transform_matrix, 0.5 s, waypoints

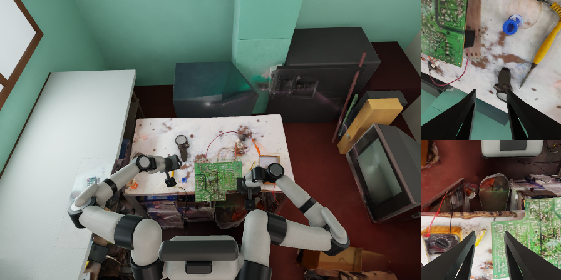R 313 -180 160, 2 1 -100, 2 100 1, 36. L 466 150 139, 37 -38 -85, -5 90 -43, 37. Camera -83 -45 1239, 53 2 -85, 0 -100 -3
right matrix: -1.000 0.017 0.016 0.313 0.017 1.000 0.011 -0.180 -0.016 0.011 -1.000 0.160; gripper: 0.036
left matrix: -0.927 -0.049 0.372 0.466 -0.200 0.903 -0.379 0.150 -0.318 -0.426 -0.847 0.139; gripper: 0.037

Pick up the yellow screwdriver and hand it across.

left matrix: -0.952 -0.073 0.296 0.476 -0.272 0.644 -0.716 0.099 -0.138 -0.762 -0.633 0.236; gripper: 0.039
